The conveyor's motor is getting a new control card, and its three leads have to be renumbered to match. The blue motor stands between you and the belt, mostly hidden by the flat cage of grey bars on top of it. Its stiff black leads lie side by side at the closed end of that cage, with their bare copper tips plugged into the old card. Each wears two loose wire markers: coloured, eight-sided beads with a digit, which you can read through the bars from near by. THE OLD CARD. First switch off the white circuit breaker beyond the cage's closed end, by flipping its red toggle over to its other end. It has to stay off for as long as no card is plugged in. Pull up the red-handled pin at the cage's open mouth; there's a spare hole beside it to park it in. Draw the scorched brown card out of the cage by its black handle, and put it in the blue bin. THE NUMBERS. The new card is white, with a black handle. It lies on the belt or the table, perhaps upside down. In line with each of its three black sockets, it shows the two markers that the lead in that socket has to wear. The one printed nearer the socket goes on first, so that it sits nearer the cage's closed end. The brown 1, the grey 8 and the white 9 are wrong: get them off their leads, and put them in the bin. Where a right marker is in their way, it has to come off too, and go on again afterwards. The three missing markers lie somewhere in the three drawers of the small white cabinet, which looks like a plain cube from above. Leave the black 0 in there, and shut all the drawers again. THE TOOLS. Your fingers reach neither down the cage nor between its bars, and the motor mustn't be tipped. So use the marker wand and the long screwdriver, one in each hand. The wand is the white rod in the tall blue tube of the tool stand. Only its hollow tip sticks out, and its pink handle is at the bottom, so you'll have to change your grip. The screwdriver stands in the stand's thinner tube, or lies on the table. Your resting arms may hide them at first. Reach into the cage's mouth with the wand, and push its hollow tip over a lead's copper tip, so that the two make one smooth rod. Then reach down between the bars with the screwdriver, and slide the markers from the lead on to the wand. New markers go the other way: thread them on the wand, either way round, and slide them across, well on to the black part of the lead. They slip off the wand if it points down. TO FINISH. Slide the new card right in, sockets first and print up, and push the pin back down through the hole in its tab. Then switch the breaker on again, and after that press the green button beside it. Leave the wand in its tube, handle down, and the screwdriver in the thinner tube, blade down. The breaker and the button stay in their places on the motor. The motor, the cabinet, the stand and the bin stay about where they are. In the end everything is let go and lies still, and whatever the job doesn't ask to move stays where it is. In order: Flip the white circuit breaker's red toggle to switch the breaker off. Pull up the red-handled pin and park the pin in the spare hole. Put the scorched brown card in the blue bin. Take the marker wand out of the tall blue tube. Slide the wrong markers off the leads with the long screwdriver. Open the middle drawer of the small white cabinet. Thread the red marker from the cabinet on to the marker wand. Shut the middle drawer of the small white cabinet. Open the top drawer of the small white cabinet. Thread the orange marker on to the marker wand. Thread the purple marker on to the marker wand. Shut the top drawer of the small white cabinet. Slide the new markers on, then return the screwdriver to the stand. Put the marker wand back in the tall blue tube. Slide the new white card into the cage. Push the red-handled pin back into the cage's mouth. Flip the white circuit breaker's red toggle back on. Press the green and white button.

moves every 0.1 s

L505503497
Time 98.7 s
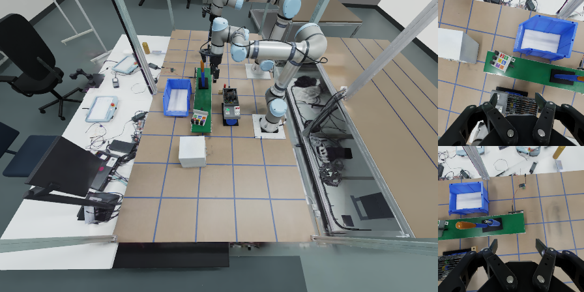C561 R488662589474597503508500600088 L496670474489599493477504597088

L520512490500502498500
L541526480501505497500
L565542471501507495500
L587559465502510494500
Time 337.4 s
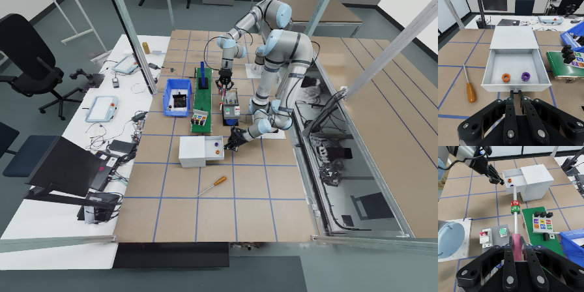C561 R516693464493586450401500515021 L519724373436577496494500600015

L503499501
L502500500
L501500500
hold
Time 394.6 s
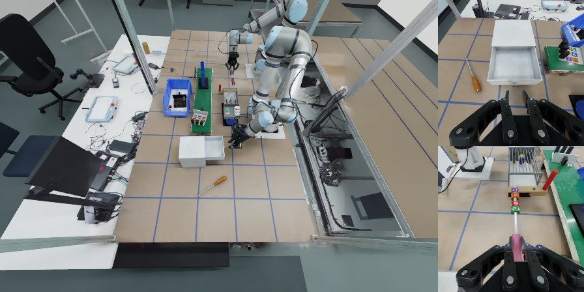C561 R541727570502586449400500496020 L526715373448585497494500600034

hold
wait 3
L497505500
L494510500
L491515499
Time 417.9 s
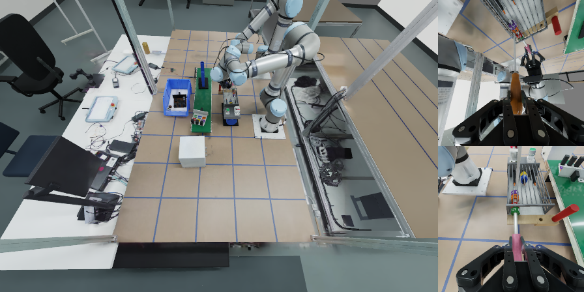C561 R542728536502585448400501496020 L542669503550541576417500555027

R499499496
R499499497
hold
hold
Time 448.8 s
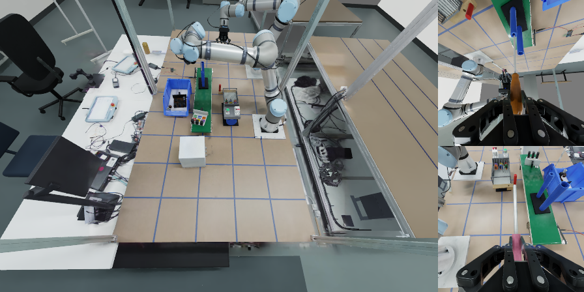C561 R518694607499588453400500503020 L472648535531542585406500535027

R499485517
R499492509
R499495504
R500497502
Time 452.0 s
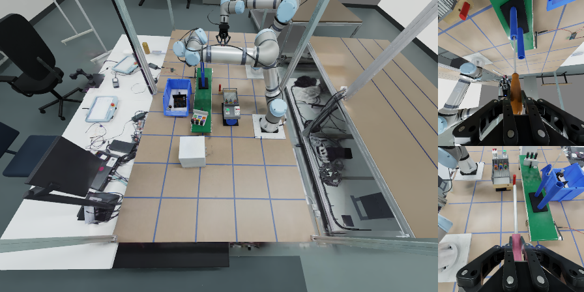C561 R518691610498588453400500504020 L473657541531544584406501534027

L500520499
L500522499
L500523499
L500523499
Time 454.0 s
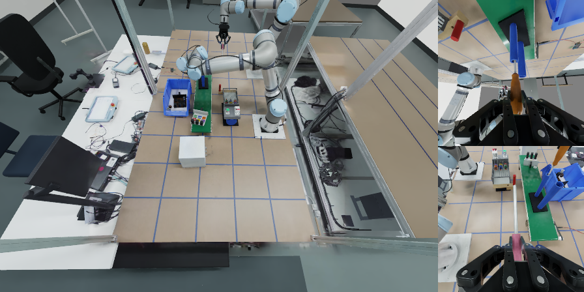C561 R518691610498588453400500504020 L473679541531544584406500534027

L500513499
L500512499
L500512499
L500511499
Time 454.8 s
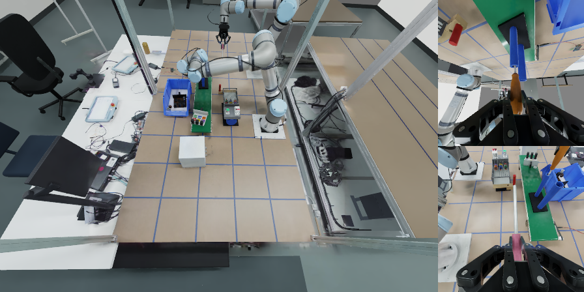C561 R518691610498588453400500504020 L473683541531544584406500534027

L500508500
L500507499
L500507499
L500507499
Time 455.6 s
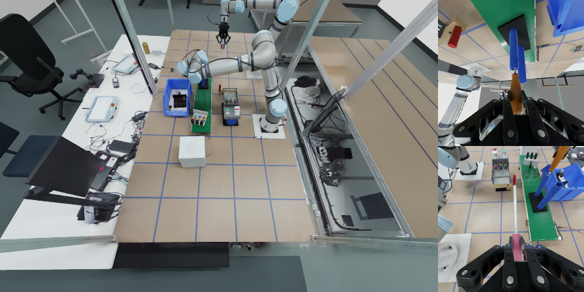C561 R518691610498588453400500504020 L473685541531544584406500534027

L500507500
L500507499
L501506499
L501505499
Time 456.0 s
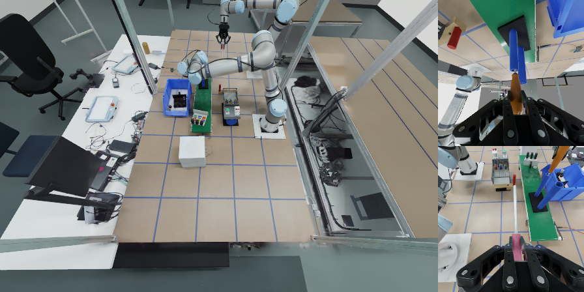C561 R518691610498588453400500504020 L473686541531544584406500534027

L501504500
L500504500
L500503500
L500503500
L500502500
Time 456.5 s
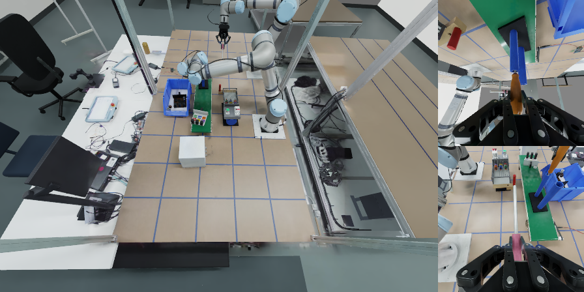C561 R518691610498588453400500504020 L474686541531544584406501534027

hold
hold
hold
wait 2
L500499500500500500521
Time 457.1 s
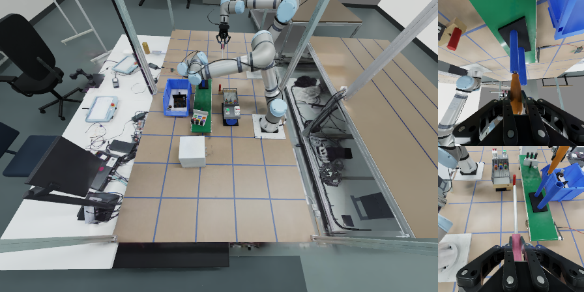C561 R518691610498588453400500504020 L474687541531544584406501535027

L500499500500500500521
L500499500500500500521
L500500500500500500521
L500500500500500500517
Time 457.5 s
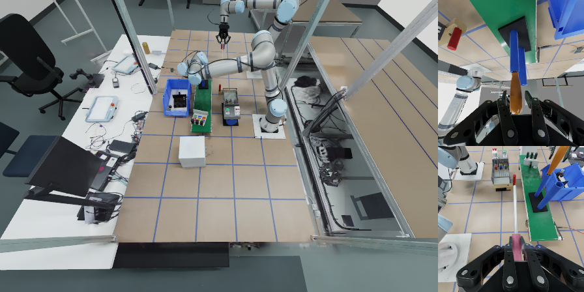C561 R518691610498588453400500504020 L474687541531544584406501535048

hold
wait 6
L494486485
L489472470
L488468467501502503485
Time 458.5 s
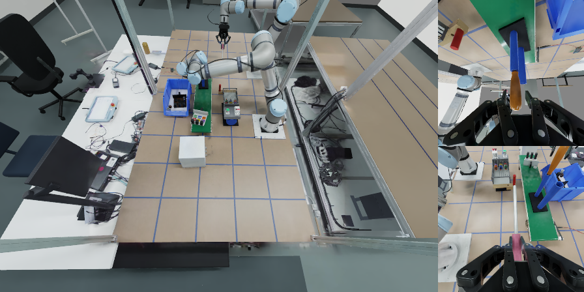C561 R518691610498588453400500504020 L472684538532544584406501535048

L489468469501504505485
L492473478502508510485
L495478485503511514490
L497481491504514519500
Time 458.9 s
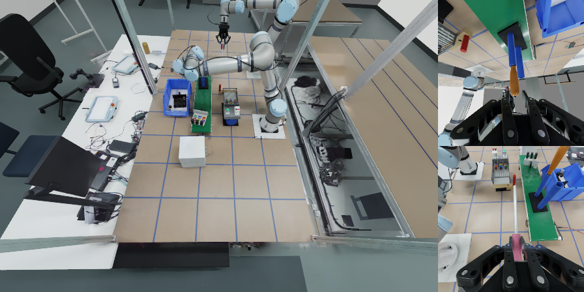C561 R518691610498588453400500504020 L470677532533545583408494540033

L499482495505516522500
L499483497505517524500
L500483499505518525500
L500483500505518525500
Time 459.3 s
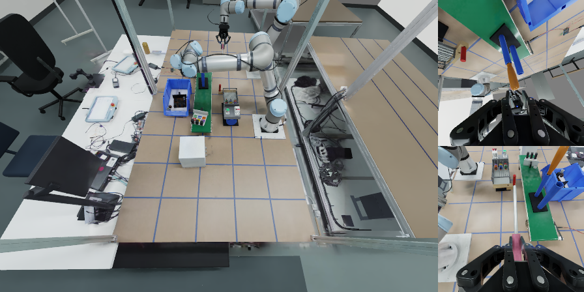C561 R518691610498588453400500504020 L470673531535548580418475551033

L500483500505519526500
L500483500505519526500
L500483500505519526500
L500483500505519526500
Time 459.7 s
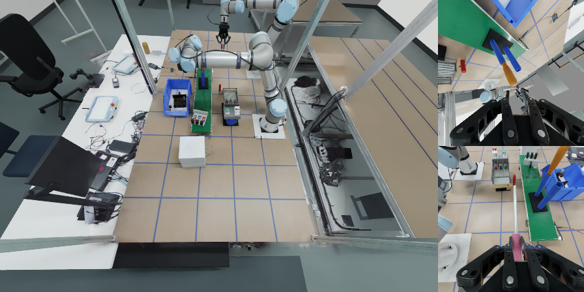C561 R518691610498588453400500504020 L470669531536553577434456561033

L500483500505519526500
L501483500505519526500
L501483500506519526500
L501482500506519526500
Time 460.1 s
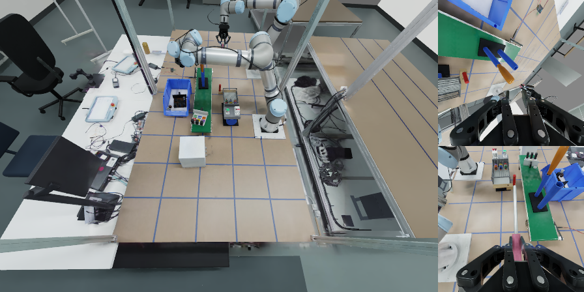C561 R518691610498588453400500504020 L470665531536557574455441568033

L501481500506519526500
L501480500505519526500
L501481500505519527500
L500481500505519527500
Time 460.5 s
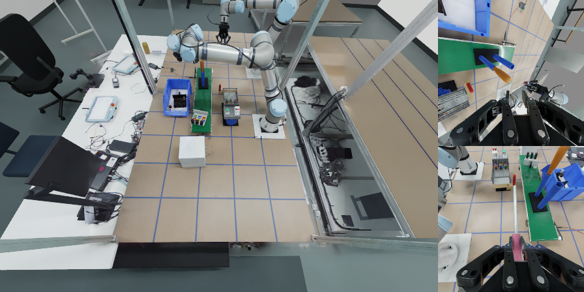C561 R518691610498588453400500504020 L470661531535561571480431570033

L500481500505519527500
L500480500505519527500
L500480500505519527500
L500480500505519527500
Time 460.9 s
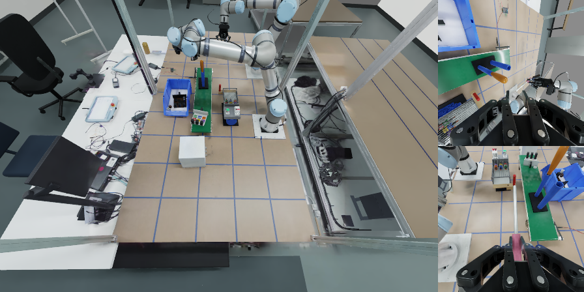C561 R518691610498588453400500504020 L470658530532565569503427568033

L500480500505519527500
L500480500505519527500
L500480500505519527500
L500480500506519527500
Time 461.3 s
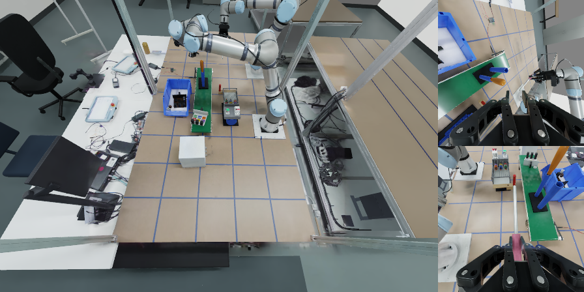C561 R518691610498588453400500504020 L470653530527569567533428561033

L500480500506519526500
L501480500506519526500
L501481500505519526500
L501485501504514520500
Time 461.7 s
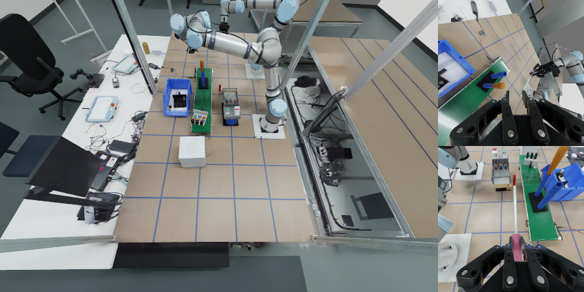C561 R518691610498588453400500504020 L469648530523571566557435551033

L501490501502510514500
L501494501501506508500
L501496500501503504500
L501497500
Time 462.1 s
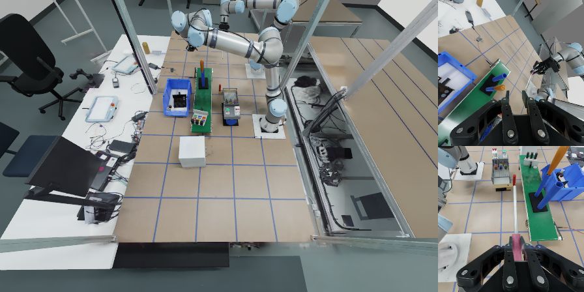C561 R518691610498588453400500504020 L469647530521572566565440546033

L501498500
L501498500
hold
hold
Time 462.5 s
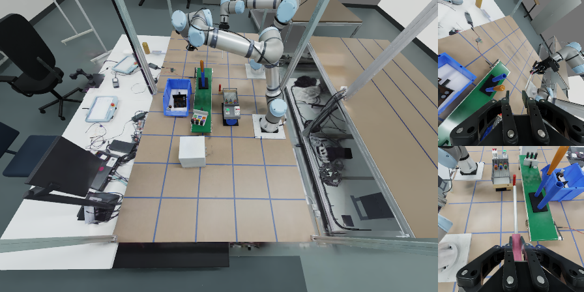C561 R518691610498588453400500504020 L470646530520572566566440545033

L500501501500500501500
L502505506500502503500
L505511513500504506500
L511518523501507510500
L517526532501510514500
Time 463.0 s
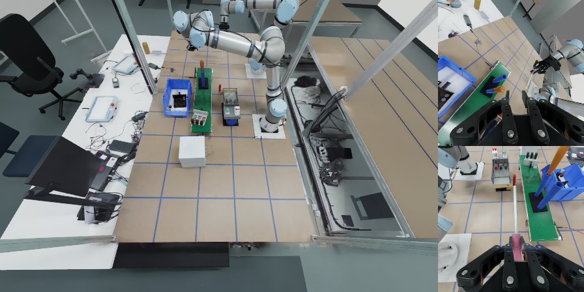C561 R518691610498588453400500504020 L471648533519573566570443543033

L524532540502513517500
L531538546503515521500
L539542550504517523500
L547546552504518525500
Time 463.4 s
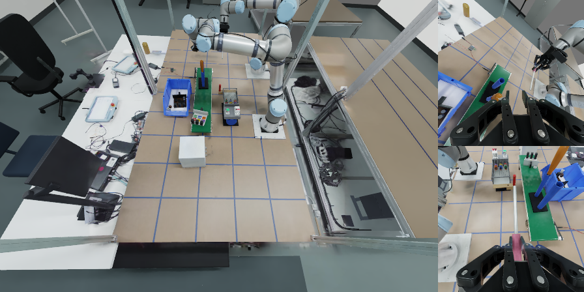C561 R518691610498588453400500504020 L477657543515574566583455533033

L555547553505519526500
L562548552505520527500
L568547549505520527500
L571545544506519526500
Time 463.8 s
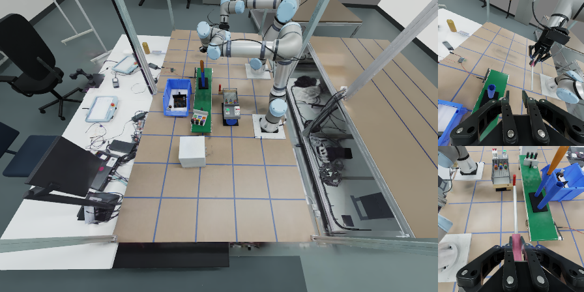C561 R518691610498588453400500504020 L491668556509574567595474517033

L572541538505518524500
L569537532505516522500
L563532526505514519500
L553526519504512516500
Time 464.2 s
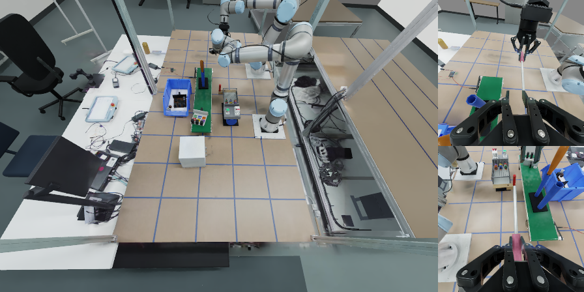C561 R518691610498588453400500504020 L508677564504572569600492502033

L540519513503509512500
L526512508502506507500
L515507505501503504500
L508504503
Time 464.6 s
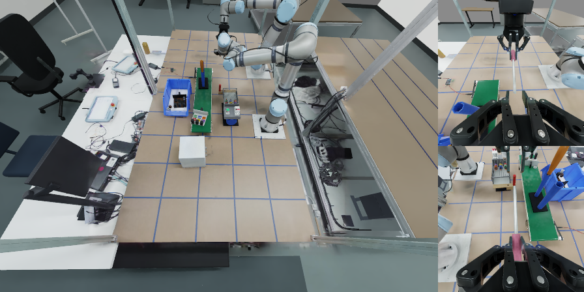C561 R518691610498588453400500504020 L515680566503571571600499496033

L504502502
L502501501
hold
hold
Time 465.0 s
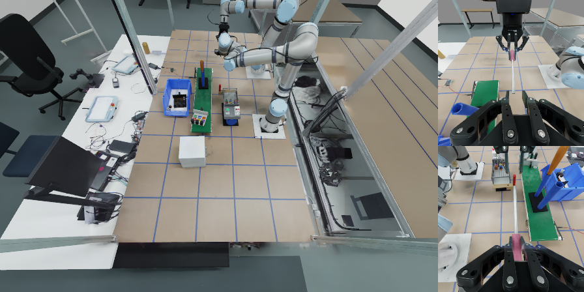C561 R518691610498588453400500504020 L516681566503571571600500496033

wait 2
L499505503
L498508506
L498509507
L498512509
L498513509
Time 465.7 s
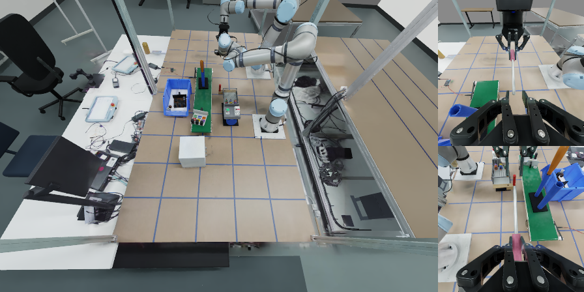C561 R518691610498588453400500504020 L516682568503571571600500496033

L498513509
L499511507
L499510507
L499509507
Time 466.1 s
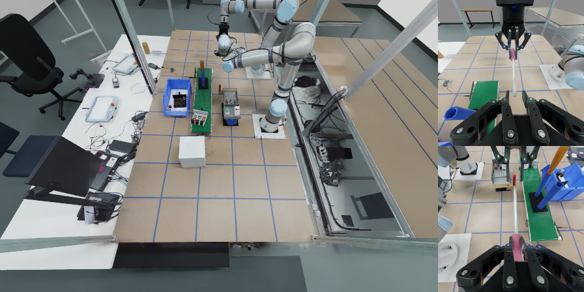C561 R518691610498588453400500504020 L515685570503571571600500496033

L499509507
L499509507
L499507505
L499507505
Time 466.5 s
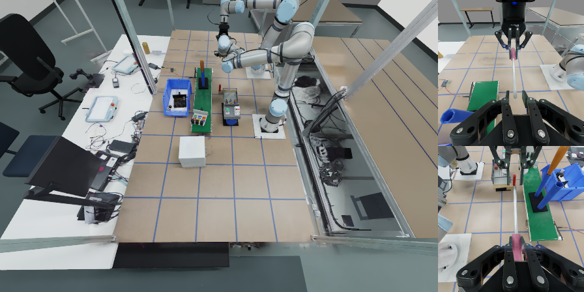C561 R518691610498588453400500504020 L515686571503571571600500496033

L500507505
L500507505
L500506505
L500506504
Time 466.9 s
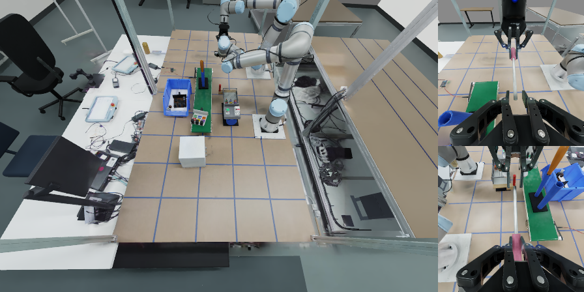C561 R518691610498588453400500504020 L515687573503571571600500496033

L500506504
L500505503
L500505503
L499505503
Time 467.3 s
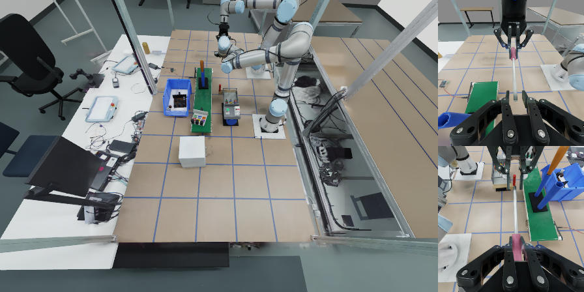C561 R518691610498588453400500504020 L515688573503571571600500496033

L499505503
L499505503
L500504503
L500504503
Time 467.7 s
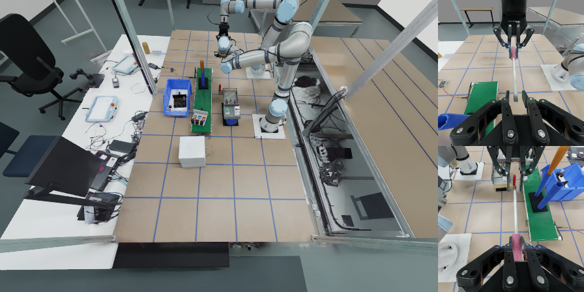C561 R518691610498588453400500504020 L515689574503571571600500496033

L500504503
L500504503
L499504503
L499504503
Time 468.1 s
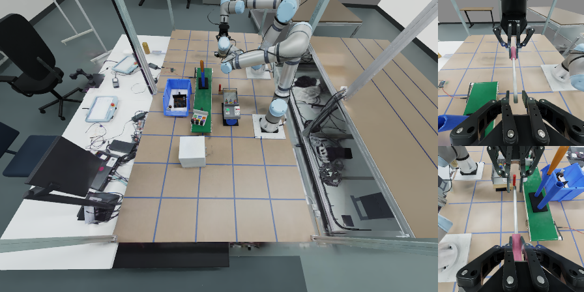C561 R518691610498588453400500504020 L515690575503571571600500496033

L499504502
L499503502
L499502501501500500466
L499501501501500500466
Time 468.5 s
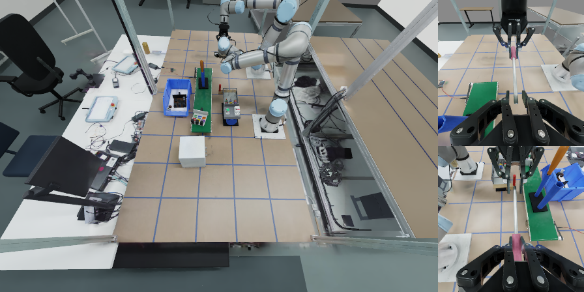C561 R518691610498588453400500504020 L515690575503571571600500496033

L500501500501500500466
hold
L500501499500500500481
L500501499500500500489
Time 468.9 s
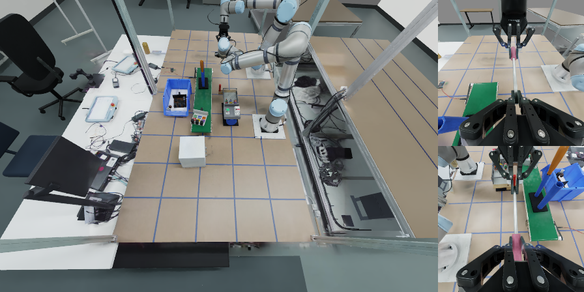C561 R518691610498588453400500504020 L515690575503570571600500496010

L500501500499500500489
L500501500499500500489
L499500500
L500500500
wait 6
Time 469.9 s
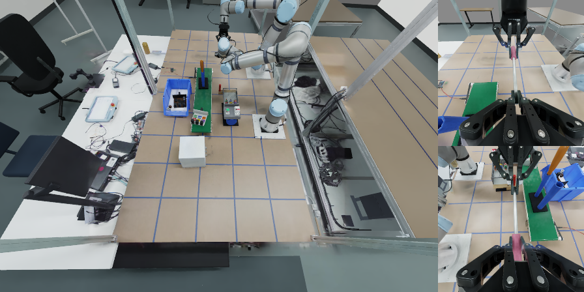C561 R518691610498588453400500504020 L515691575503570571600500496010

R500500500500500500520
R500500500500500500520
R500500500500500500520
R500500500500500500520
